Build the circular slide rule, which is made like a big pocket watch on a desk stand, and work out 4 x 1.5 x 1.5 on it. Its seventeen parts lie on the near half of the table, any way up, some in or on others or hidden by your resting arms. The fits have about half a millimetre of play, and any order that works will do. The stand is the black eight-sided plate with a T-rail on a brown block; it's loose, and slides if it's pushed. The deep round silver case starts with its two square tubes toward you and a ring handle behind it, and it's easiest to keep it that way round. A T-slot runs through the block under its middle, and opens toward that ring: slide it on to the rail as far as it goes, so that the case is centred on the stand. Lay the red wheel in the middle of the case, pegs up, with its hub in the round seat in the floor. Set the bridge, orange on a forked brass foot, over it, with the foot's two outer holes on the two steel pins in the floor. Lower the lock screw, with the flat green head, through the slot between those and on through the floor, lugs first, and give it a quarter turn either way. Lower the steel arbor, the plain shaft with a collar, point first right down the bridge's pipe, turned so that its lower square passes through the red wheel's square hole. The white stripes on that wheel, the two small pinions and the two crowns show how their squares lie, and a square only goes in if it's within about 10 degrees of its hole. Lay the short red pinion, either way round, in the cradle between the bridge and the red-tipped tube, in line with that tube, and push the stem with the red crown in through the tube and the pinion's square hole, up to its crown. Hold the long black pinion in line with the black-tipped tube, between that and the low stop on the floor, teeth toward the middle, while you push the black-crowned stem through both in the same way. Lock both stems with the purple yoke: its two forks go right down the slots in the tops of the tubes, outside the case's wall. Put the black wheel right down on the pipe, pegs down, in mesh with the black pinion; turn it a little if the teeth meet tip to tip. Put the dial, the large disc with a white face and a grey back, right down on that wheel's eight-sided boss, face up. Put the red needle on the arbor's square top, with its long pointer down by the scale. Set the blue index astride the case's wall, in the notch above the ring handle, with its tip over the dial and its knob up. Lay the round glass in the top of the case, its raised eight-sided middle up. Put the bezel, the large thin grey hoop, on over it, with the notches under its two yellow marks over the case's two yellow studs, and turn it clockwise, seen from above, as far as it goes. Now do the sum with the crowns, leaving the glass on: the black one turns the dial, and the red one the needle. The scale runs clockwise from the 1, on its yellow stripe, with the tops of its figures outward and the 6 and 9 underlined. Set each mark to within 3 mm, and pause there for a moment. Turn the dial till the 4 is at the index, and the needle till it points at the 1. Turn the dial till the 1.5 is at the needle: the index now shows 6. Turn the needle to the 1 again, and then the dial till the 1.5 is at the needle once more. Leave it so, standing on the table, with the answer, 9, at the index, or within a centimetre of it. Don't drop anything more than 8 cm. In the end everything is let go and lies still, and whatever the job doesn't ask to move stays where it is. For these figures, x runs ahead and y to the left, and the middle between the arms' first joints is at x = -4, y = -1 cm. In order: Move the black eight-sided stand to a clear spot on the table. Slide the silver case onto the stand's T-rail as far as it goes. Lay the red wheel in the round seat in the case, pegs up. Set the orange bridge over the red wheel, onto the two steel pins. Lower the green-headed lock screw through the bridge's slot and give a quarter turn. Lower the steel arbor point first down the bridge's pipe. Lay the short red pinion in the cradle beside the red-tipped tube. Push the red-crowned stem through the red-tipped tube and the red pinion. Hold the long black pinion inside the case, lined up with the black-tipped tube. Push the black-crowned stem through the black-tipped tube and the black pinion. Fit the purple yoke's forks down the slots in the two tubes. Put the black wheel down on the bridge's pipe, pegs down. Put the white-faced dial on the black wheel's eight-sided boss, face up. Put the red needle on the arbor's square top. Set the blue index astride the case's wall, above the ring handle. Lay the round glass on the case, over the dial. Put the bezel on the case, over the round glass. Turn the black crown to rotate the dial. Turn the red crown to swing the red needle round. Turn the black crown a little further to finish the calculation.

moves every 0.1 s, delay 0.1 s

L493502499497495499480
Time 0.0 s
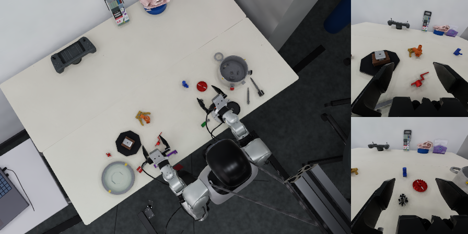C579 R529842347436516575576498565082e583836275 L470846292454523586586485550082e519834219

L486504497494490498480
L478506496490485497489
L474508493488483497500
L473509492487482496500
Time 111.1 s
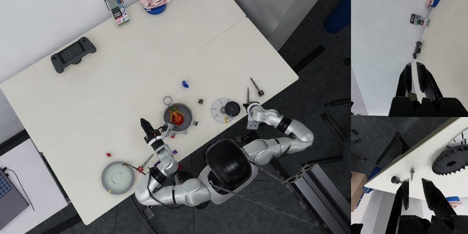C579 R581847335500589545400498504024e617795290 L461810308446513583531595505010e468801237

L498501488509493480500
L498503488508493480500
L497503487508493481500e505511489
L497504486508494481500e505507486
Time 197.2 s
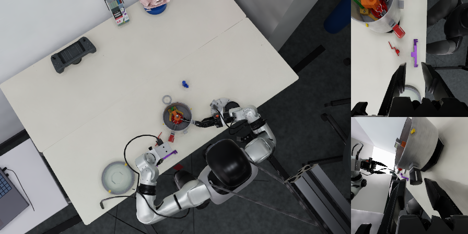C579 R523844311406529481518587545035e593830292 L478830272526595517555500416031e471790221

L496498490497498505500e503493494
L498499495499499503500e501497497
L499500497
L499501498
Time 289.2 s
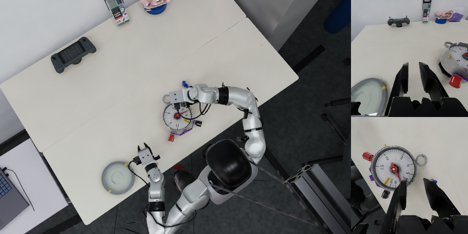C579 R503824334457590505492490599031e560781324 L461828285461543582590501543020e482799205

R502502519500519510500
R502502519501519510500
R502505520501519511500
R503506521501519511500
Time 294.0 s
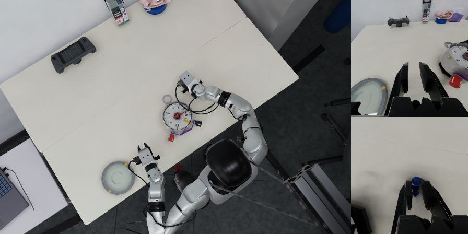C579 R505854363453572550571497570016e563808321 L461828285461543582590501543020e482799205

hold
hold
hold
hold
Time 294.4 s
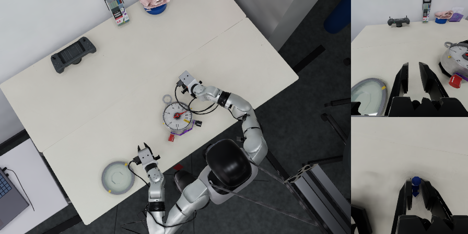C579 R505854363453572551571497570016e563808321 L461828285461543582590501543020e482800205

R500493500 L496503496502495501540
R500487500 L492506491503489502540
R496476494499501501490 L490508487503483503535
R493469490499502502490 L489509485503481504515
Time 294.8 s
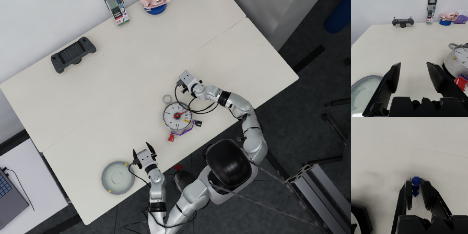C579 R505850363455572552572495570016e563807321 L459830282451540577585501553064e484803204

R488466482499504502490 L491509486503482503505
R485467478499506502490 L492508487503484503500
R483469475499506502490 L494507489502486502500
R482472473499506502490 L493507489502486501500
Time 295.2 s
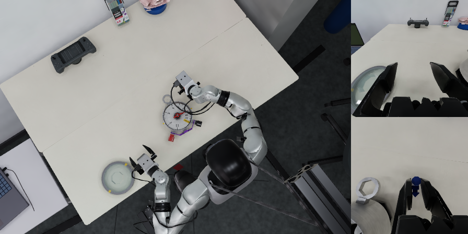C579 R500839357457572555576495565016e560805321 L455833278434536566571501570068e487810204

R483473473499507502490 L492507489502486501500
R482475472499507502490 L492508489501486501500
R482476473499509502490e472506486 L492509487501485500500e504511505
R481479472499509502490e469507482 L491510484501482499500e504512506
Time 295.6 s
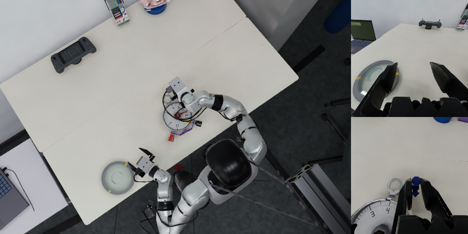C579 R494830347462571559581495558016e553806319 L452835274423534554557500582068e490814205

R487485481499507502490 L493508488501487499500
R494491490501507501490 L493509488501486499500
R493496489501506501490 L491510485500484499500
R491504488500504501490 L489512482500480497500
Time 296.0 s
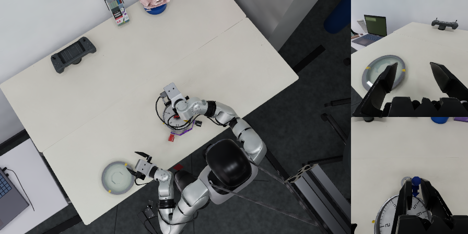C579 R489826340464571560585498553016e546807314 L449839269415535538540498592068e491818207

R494511492500504500490 L488513481499480496500
R498518497 L488514481499480495500
R499522497 L489515480499480494500
R500516499 L493510486499487496500
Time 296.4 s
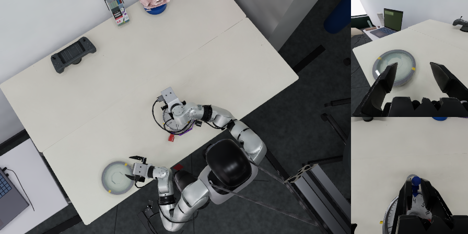C579 R488831338467571562587497549016e544809312 L444843263410540515516497599068e493823211

R500508498 L493509488499489495500
R500503498 L493508489499489495500
R500503498 L493508489499489495500e504509511
R499502498 L496506492499492497500e505509508
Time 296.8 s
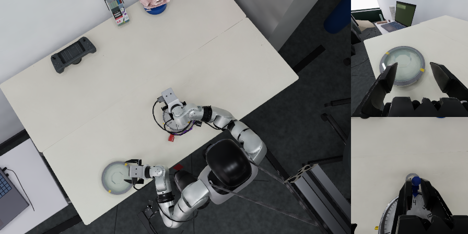C579 R488832338467571562587497549016e544810311 L442846258411545502501497600068e493825214

R499502498 L496504493498494497500
R500502498 L495502494498495499500
L496504495499495497500
L497504495499495497500
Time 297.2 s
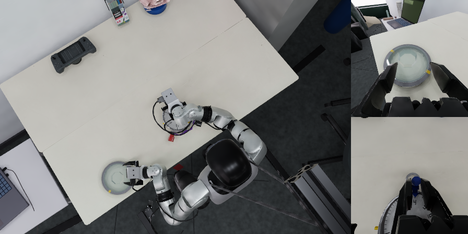C579 R488833338467571562587497550016e545810311 L440847256412548495494499600068e494827216

L497504495499495497500e504507509
L498504496499496497500e506508509
L498501498
L497498500
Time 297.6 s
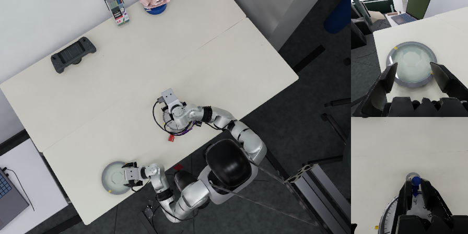C579 R488833338467571562587497550016e545810311 L439849254415551489487501599068e495829218

L499498502
L500498503
L500498503
L501498503
L501498502
L501499502
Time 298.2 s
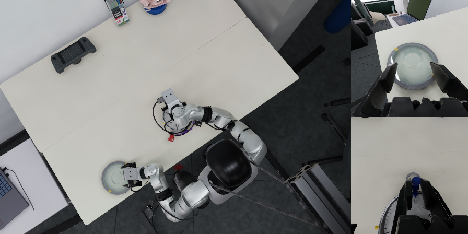C579 R488833338467571562587497550016e545810311 L439849254415551488487501599068e495829218

hold
hold
hold
hold
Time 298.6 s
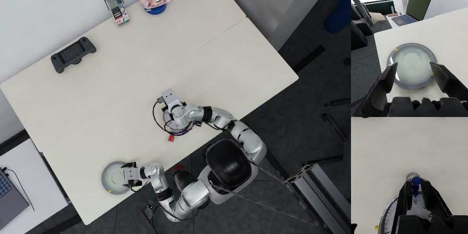C579 R488833338467571562587497550016e545811311 L439849254415551489488501599068e495829218

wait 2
R500502499
R500504500
R500505500
R499505501
R500507501
R500509500
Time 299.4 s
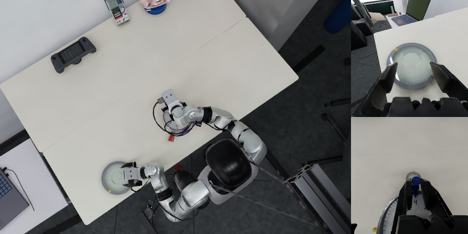C579 R488835338467571562587497550016e545811311 L439849254415551489488501599068e495829218

R500508500
R500505500
R500504501
R500503500
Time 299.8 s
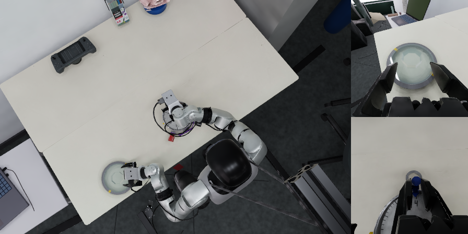C579 R488837338466571562587497550016e545812311 L439849254415551489488501599068e495829218

R500503500
R500500500
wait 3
R500500500500500500514 L494505498500502501500
R500500500500500500505 L489509496500503501500
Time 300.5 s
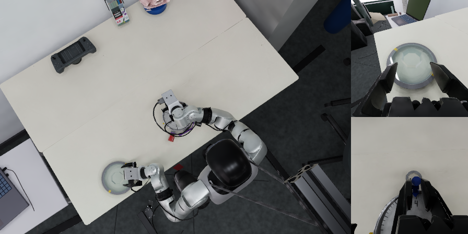C579 R488837338467571563587497550018e545812311 L439849254414551490489500599068e495829218

L486510494499503500500
L489506495
L490504496
L491505497
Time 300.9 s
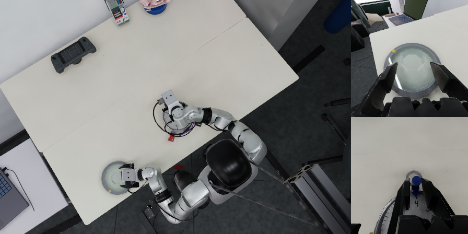C579 R487837338466571562587497550021e545812311 L436852253414551493492501600068e494828217

L490504497
L491503498
L491502498
L491502498
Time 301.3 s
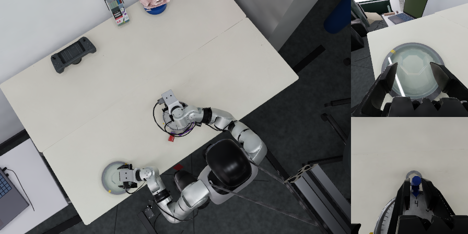C579 R487837338466571562587497550021e545812311 L433854252415551493492501600068e494828217

L491501498
L493500498500500501475
L495498499500500501475
L497498499500500501486
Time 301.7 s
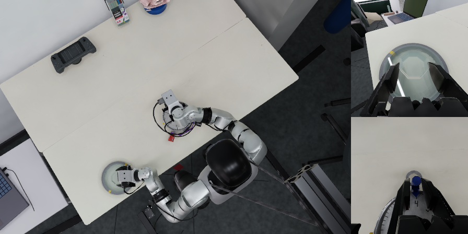C579 R487837338466571562587497550021e545812311 L432855252414551493492501600053e493828218

L498498499500499501491
L498498499500499501491
L498498499500499501491
L498498499
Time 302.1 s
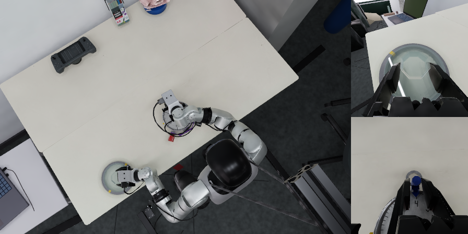C579 R487837338466571562587497550021e545812311 L432855252414551493492502600053e493828218

L498498500
L498498500
hold
hold
hold
